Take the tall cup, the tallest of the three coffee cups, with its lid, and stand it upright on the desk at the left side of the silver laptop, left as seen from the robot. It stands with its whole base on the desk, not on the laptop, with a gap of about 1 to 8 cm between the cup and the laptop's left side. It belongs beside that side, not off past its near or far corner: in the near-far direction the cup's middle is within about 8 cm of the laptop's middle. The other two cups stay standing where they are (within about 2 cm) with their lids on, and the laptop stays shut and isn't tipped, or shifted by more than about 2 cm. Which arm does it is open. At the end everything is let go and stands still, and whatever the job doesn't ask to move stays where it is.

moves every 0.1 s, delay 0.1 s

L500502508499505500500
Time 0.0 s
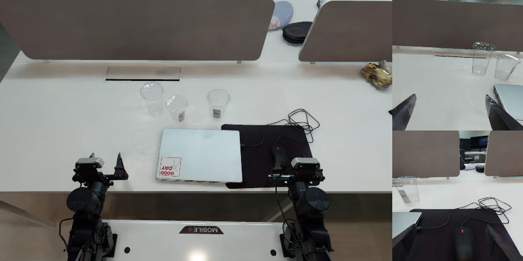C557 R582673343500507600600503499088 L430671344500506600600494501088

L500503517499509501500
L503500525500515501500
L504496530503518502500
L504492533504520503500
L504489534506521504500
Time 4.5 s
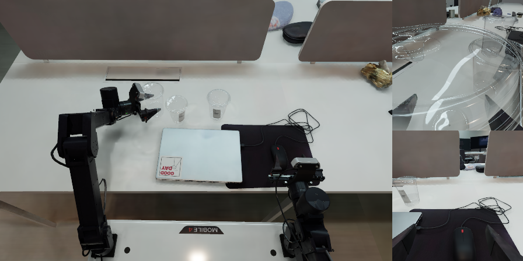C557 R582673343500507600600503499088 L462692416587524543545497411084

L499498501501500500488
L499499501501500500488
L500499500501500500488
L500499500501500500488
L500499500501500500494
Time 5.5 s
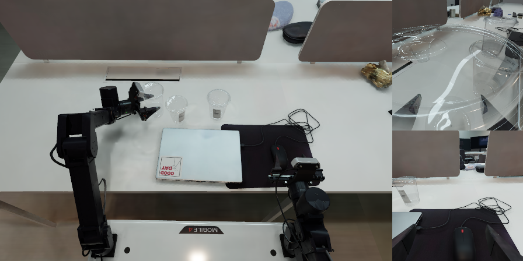C557 R582673343500507600600503499088 L462691416587524543546495411075

L498471496
L499485498
L501494499
L501494499
L501493499
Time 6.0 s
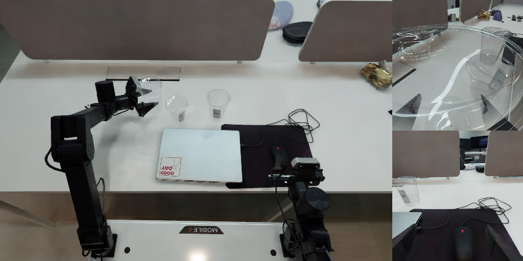C557 R582673343500507600600503499088 L461682415586524544546496411075

L501493499
L501494499
L501494499
L501493499
L501493499
L501493499
L501493499
L501494499
L498495487501498500500
L495497476501494500500
L491496470502491500500
L489496470503489500500
L490496474503490500500
L491497474503490500500
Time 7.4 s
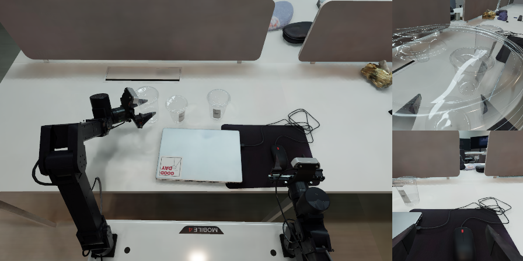C557 R582673343500507600600503499088 L458682401581525553555496417075

L490498471502489500500
L490498473502490500500
L489497473502490500500
L489498470502489500500
L490499472502489500500
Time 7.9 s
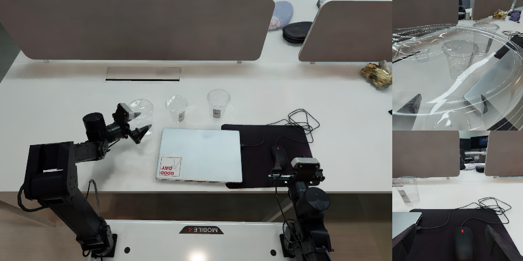C557 R582673343500507600600503499088 L455682387573525563566497425075

L490502474502490500500
L490504476502490501500
L491505479502491501500
L493502487502494500500
L494505494502495500500
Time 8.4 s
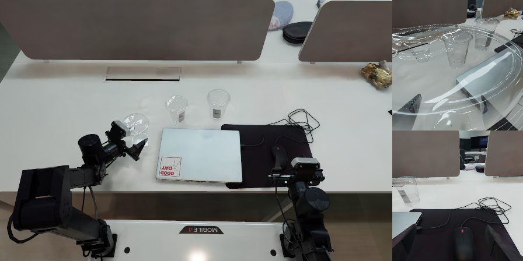C557 R582673343500507600600503499088 L451685371563525574576498435075

L495508496501496500500
L496509497501497500500
L497507498
L497506499502497500500
L497503500
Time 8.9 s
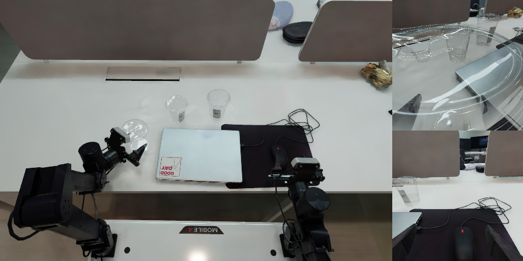C557 R582673343500507600600503499088 L450688368561524576578498438075

L497503502
L498505502
L498507501
L498504501
L498501502
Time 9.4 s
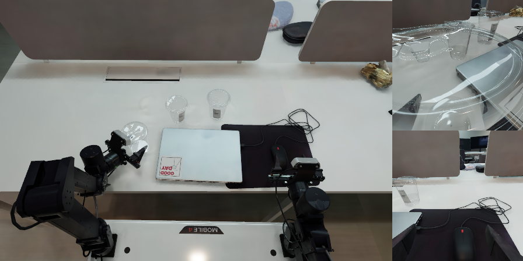C557 R582673343500507600600503499088 L450691368560524577579498439075

L498500502
L498500501
L498500501
L498500501
L498500501
L498500501
L498500501
L498500501
L498500502
hold
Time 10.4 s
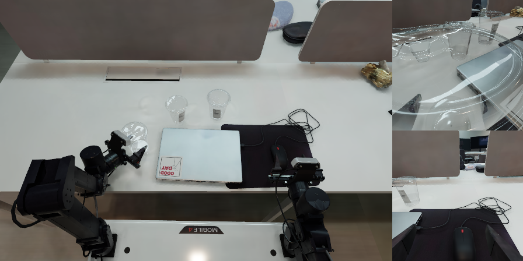C557 R582673343500507600600503499088 L450691368559523577579499439075

hold
hold
L500500501500500500514
L500500500500500501513
L500501500499500500508
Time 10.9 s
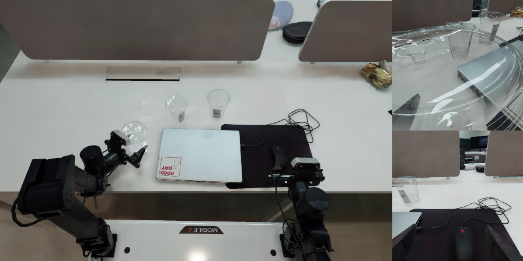C557 R582673343500507600600503499088 L450691368559523577580499440082

L500503499
L500503499
L500504498
L495501491
L489497483
L486494477
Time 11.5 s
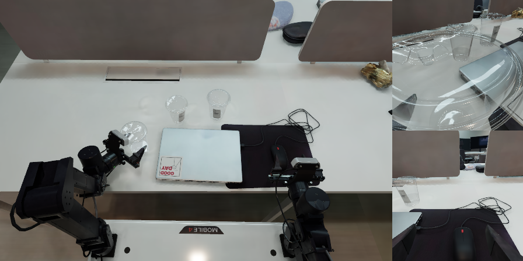C557 R582673343500507600600503499088 L448690368558522578580499440086

L487495476
L490497478497502500500
L494500482497502500500
L496501485497502500500
L496501487497501499500
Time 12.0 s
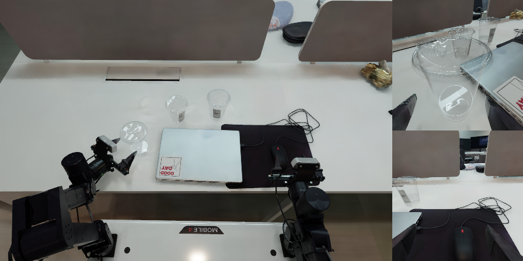C557 R582673343500507600600503499088 L441685359558522579580500441086

L497501489497501499500
L498501490
L499501491
L499500492
L498500492
